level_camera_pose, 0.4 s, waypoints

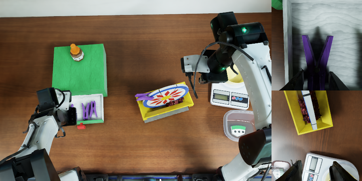R 213 689 306, -17 99 2, -3 -3 100, 30. L -279 880 224, -3 96 29, 100 1 8, 32. Camera 906, -1 94 35, 100 1 0
R553672327483599502497497600030 L430720306497596529600501508032

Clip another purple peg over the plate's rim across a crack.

L430719307497595531600501508030
